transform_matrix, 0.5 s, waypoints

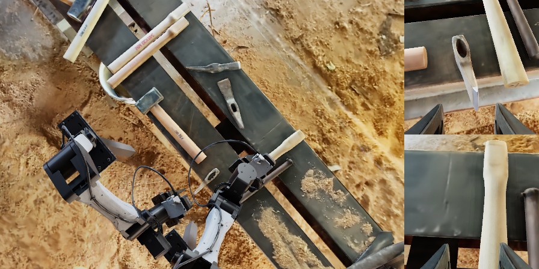R 381 -151 67, 74 6 -67, 8 -100 0, 39. L 138 -91 82, 81 -11 -58, -14 -99 0, 42. Camera 234 -55 1362, 5 6 -100, 77 -64 0
right matrix: 0.669 0.080 0.739 0.381 0.053 -0.997 0.059 -0.151 0.741 0.000 -0.671 0.067; gripper: 0.039
left matrix: 0.570 -0.140 0.809 0.138 -0.080 -0.990 -0.115 -0.091 0.817 0.001 -0.576 0.082; gripper: 0.042

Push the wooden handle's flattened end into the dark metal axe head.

right matrix: 0.635 -0.025 0.772 0.392 -0.013 -1.000 -0.022 -0.168 0.773 0.004 -0.635 0.072
left matrix: 0.561 -0.140 0.816 0.139 -0.087 -0.990 -0.110 -0.089 0.824 -0.010 -0.567 0.081
